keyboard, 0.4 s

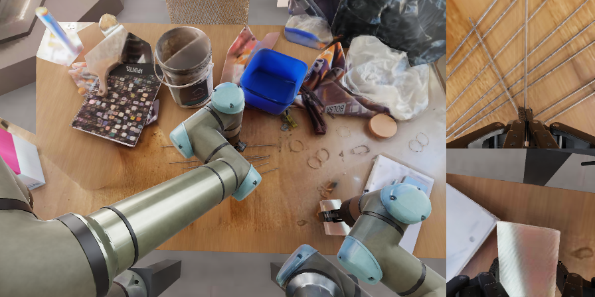R 342 748 60, 0 100 0, -100 0 -9, 65. L 11 754 294, 0 100 -1, -86 1 50, 3. Camera 794, 0 93 36, 100 1 0

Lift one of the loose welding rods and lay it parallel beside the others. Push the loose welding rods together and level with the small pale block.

R> x17 L> d56 f2 s88 e26 x3
